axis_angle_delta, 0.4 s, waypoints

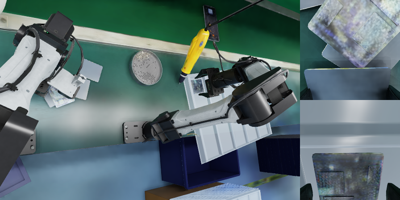R 171 -489 24, 0 1 -100, -99 -16 0, 68. L 166 112 23, -3 -15 -99, -89 45 -4, 65. Camera 4 196 702, 13 -53 -84, -8 -85 53

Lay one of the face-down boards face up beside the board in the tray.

right position: 0.2 -0.2 1.6; rotation: -0.82 -0.57 0.00 2.8; gripper: 6.6
left position: 0.8 -0.9 4.6; rotation: -0.74 -0.61 0.27 9.2; gripper: 5.9
